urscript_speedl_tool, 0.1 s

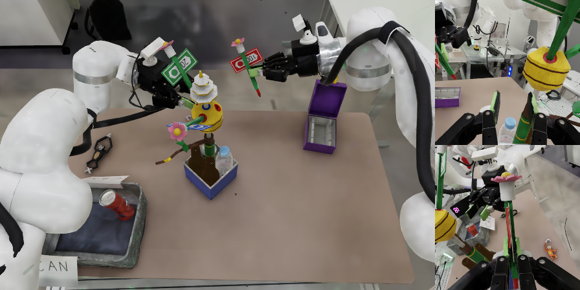R 100 625 608, -96 27 2, 11 32 94, 9. L -55 642 522, 86 -1 -52, -51 -16 -84, 43. Camera 952, 0 86 51, 100 0 0

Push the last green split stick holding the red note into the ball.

speedl(in_tool([0.114, -0.115, -0.008, 0.52, 0.37, -0.25]), a=5) # right
rq_move(255) # right
speedl(in_tool([-0.066, 0.087, 0.017, -0.52, -0.11, 0.33]), a=5) # left
rq_move(134) # left
